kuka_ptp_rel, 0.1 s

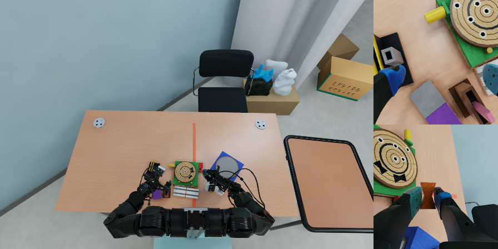R joints 8 41 -44 83 -28 0 25, 290 -64 146, 57 76 -30, 59 -13 80, 12. L joints 1 -56 36 97 -45 -1 23, 273 177 99, 56 -33 -76, -50 -87 0, 88. Camera -84 30 1320, 51 1 -86, 1 -100 0

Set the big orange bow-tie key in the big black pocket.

R: PTP_REL {A1 -2.08, A2 -3.55, A3 0.86, A4 1.25, A5 1.44, A6 -1.57, A7 -5.96}
R: GRIP(0.0)
